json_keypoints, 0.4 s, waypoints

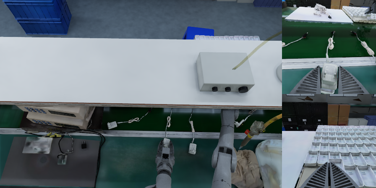R 849 -430 74, 89 1 -46, 2 -100 0, 1. L 371 -94 55, 80 -13 -59, -10 -99 8, 42. Camera 67 43 1278, 46 2 -89, 3 -100 0
{"right": {"points": [742.0, -431.4, 129.2, 848.4, -419.3, 74.0, 848.8, -440.1, 74.1]}, "left": {"points": [274.8, -79.0, 125.3, 367.7, -124.7, 57.1, 373.7, -63.3, 52.2]}}

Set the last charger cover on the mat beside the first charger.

{"right": {"points": [741.3, -432.6, 130.0, 847.9, -421.1, 75.1, 848.2, -441.1, 75.0]}, "left": {"points": [274.8, -78.8, 125.2, 369.6, -103.9, 55.4, 371.6, -84.0, 53.8]}}
